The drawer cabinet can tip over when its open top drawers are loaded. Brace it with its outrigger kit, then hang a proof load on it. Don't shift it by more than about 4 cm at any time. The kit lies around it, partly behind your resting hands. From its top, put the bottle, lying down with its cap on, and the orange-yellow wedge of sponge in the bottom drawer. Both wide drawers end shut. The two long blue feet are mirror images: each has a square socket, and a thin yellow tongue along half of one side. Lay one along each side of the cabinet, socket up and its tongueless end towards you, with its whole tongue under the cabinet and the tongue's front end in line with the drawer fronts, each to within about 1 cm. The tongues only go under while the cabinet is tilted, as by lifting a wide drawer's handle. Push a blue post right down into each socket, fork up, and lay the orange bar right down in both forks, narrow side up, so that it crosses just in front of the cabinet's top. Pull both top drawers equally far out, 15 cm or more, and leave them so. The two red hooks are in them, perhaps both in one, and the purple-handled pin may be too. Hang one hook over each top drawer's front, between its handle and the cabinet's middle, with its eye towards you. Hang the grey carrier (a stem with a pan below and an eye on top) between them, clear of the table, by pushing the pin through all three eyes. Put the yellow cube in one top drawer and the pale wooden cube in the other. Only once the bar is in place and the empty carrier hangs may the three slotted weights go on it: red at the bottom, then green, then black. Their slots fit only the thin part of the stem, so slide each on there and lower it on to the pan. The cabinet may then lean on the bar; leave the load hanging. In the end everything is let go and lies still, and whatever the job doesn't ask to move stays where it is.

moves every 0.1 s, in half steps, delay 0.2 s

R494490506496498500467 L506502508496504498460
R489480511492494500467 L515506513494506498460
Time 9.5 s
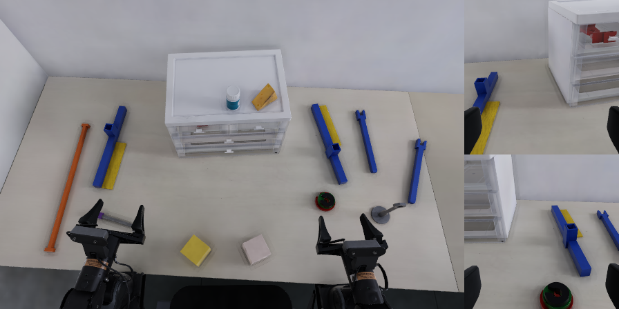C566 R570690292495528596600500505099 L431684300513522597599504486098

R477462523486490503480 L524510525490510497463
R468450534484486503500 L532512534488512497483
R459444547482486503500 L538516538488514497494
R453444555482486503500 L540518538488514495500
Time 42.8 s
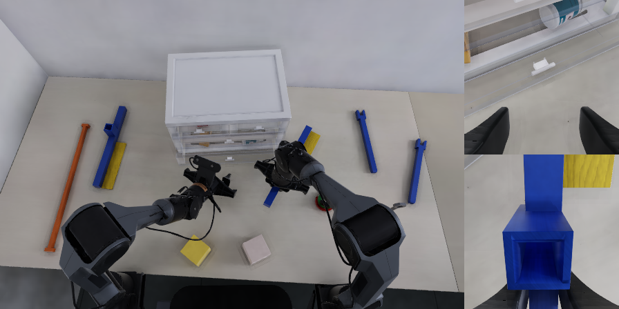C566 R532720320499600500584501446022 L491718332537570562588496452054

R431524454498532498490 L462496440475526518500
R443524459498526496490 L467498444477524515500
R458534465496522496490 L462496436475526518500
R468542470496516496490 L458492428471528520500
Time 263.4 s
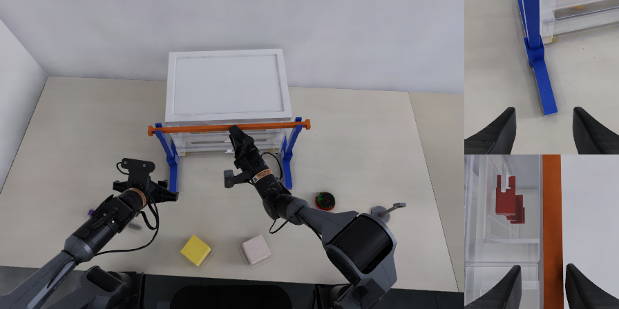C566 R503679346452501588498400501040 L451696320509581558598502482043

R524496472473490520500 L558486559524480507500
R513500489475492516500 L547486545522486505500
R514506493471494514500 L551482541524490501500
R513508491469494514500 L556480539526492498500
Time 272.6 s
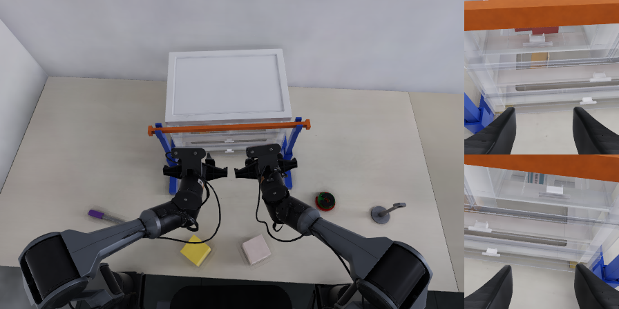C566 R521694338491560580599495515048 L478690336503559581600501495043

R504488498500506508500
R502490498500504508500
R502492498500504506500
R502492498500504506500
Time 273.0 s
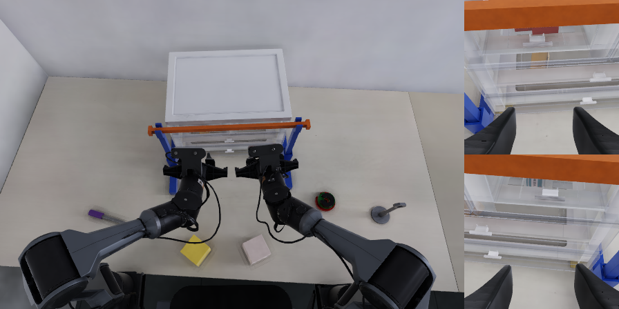C566 R521693338491560580599497514048 L478690336503559581600501495043

R500492500
R500492500
R500492498
R500492498
R500492500
R502492500
R502492500
R502492500
R502492500500502506500
R500492500
R500492498
R500492498
R500492498
R500492500
R498492500
R498492500
R498492498
R498492498
R498492500
R498492500
R498492500
R497486522 L499494522
R497482544 L499490544
R496476566 L500482566
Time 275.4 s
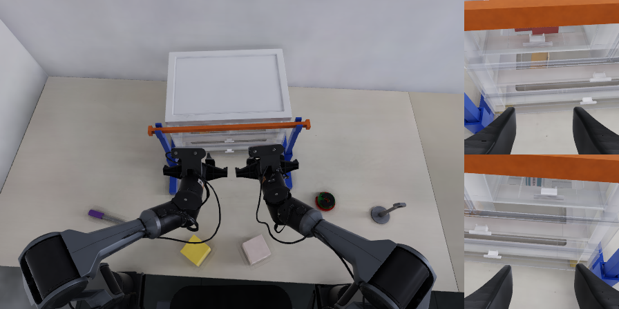C566 R522693338491560580599498513048 L478691336503559580600501495043

R497478576 L503476576
R495486574 L505482574
R494492570 L506490568500502494500
R493500555 L507500550500502494500
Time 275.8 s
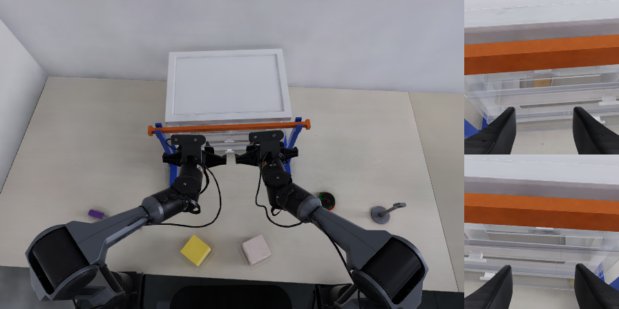C566 R522690349491559580599498512048 L477688347502559581600503496043

R494506540 L508506538500502494500
R493502522 L507502522502502494500
R495498514 L509496513502502494500
R494492508 L509490509502500494500
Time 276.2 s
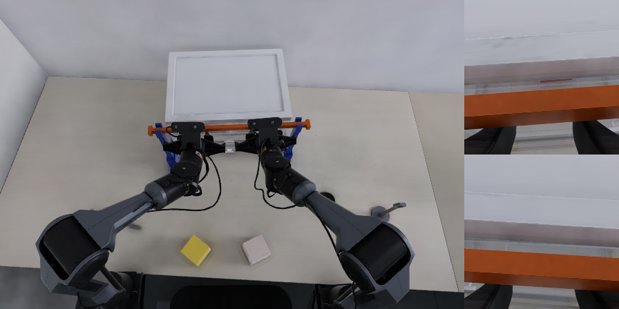C566 R522692356492560580599498512048 L477690353501560580600503496043

R496492508 L506492508502500494500
R496492508502500504460 L506492508502500494460
R496492508502500504460 L504492506502500494460
R496492508502500504467 L504492506502500494470
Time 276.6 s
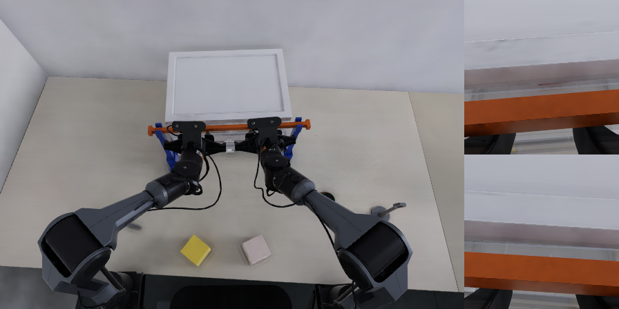C566 R521692356492560579599498512034 L477690354502559581600503495030

R498492508502500504472 L504492506500500494471
R498492508502500504472 L504492506500500494471
R498492508502500504472 L504492506
R498492508 L504492506
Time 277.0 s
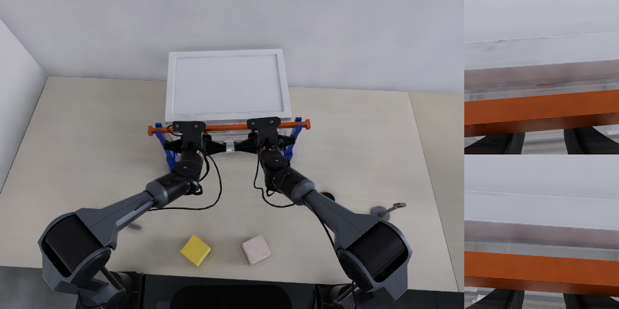C566 R521692356491560579599498513029 L477690354502559581600503495029

R498492508 L506492506
R500492508 L506492506
R500492508 L506492506
R501494486 L507492480498500494490
R502494464498502504490 L507494453496500494490
R502496440496502502490 L506496428494500494490
R503496422494502502490 L506496409492500494490
R504496438494502502490 L506498430494500496490
R504498436494502502490 L506498430494500496490
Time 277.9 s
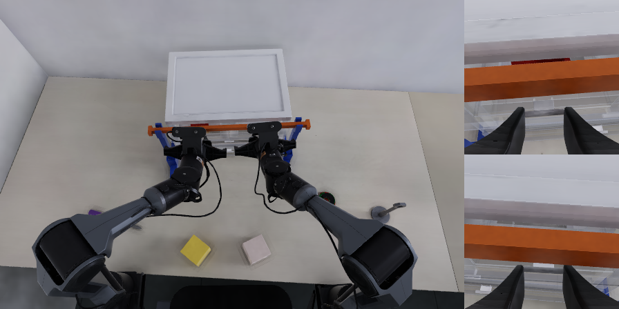C566 R521692349491561579599499513029 L477690346502561579600502495029

R504498430492502502490 L505500422492500494490
R504498440494502502490 L504500434494500496490
R504498436494502502490 L506500428492500494490
R504498428492502502490 L505500420492500494490
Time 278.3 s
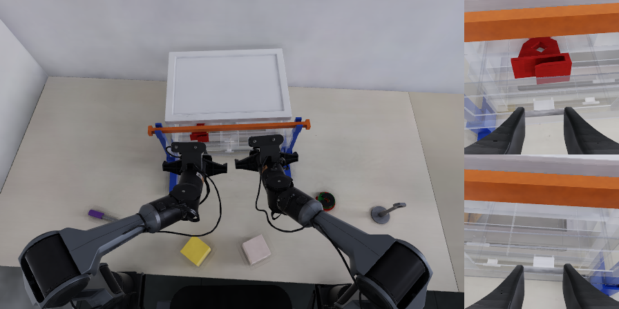C566 R521692340491563577599499513029 L478690335502563577600502495029

R502498440494502502490 L506500432492500496490
R504498436494502502490 L506500428492500496490
R504500432492502504490 L505502424492500496490
R502498440494502502490 L504500434494502494490
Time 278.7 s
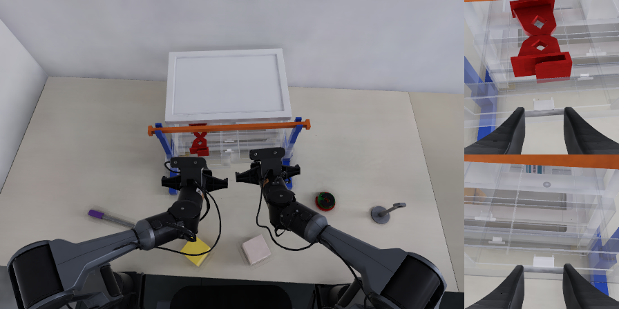C566 R522692331491565576599499512029 L478690325502566575600502496029

R502498442494502504490 L504500442494502494490
R503498444494502504490 L505500450494502494490
R503498446494500502490 L505500452494502496490
R503500454494500502490 L506502460494500496490
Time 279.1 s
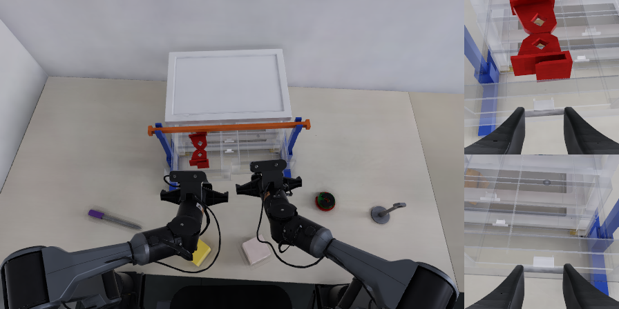C566 R522692322491567574599499512029 L478689316502567574600502496029

R504500462494502502490 L504502470494500496490
R502500466494502504490 L505502478496502496490
R502500468 L503502482496502494490
R502498470 L503502482496502494490
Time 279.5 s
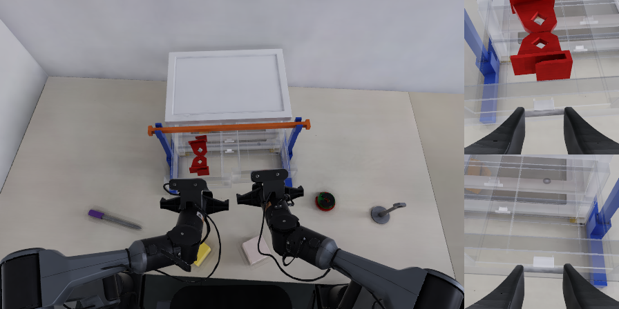C566 R522692317492568573599499512029 L479689312502568573600502496029

R502498472 L503502484496502496490
R501498478 L503500486
R501498480 L503500488
R501498480496500504490 L503500488
